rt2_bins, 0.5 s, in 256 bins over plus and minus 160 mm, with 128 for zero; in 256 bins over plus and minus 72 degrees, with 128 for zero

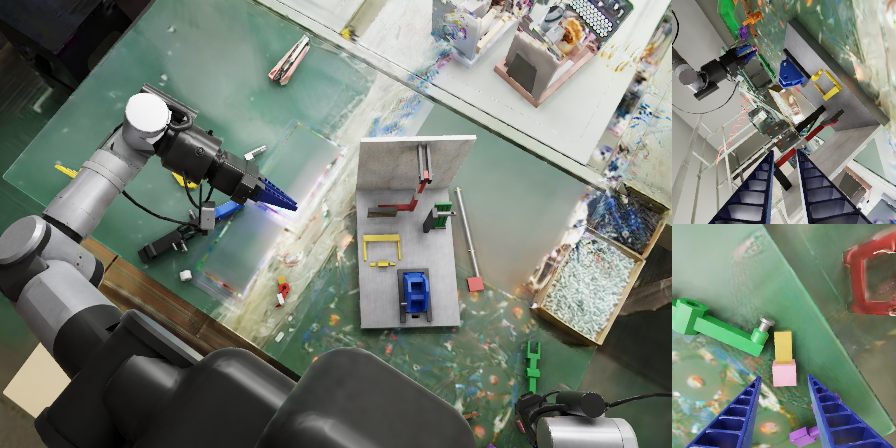R 242 -331 22, 7 -5 -100, -57 -82 0, 48. L 330 253 215, 11 -90 -43, 44 43 -79, 24. Camera 118 25 1130, 24 15 -96, 53 -85 0

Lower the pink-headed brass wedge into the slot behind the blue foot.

0 128 128 127 128 128 128 255 128 128 128 128 128 128 192
